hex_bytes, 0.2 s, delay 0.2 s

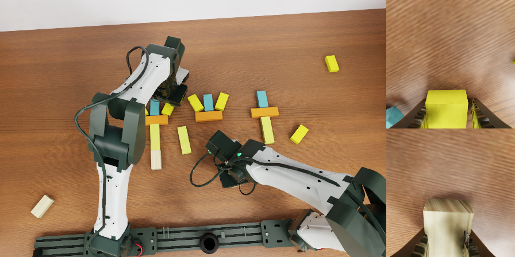R 111 774 118, 0 100 0, 97 0 25, 29. L -84 774 367, 1 100 -3, 93 -2 -38, 36. Camera 787, -1 94 33, 100 1 0

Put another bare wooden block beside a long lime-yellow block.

8247E471084688C7EDFFF82181D7447F98598098EA
